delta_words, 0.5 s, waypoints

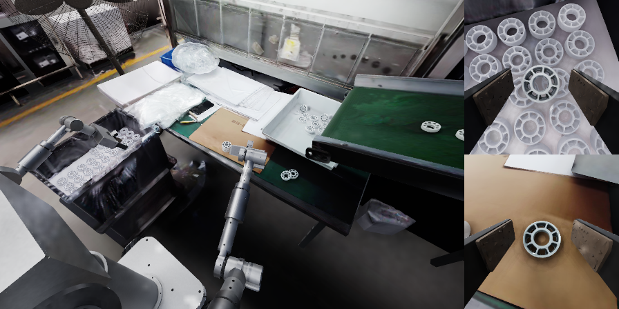R 94 782 665, 19 72 67, 96 -1 -27, 66. L -634 860 788, 36 87 34, 69 -1 -72, 64. Camera 814, 0 77 64, 100 0 0

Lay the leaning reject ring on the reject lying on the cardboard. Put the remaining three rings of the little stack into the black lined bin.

R right 48 up 32 near 56 tipaway 1 cw 25 tipright 6 open 1 L right 18 up 124 near 5 tipaway 0 close 1
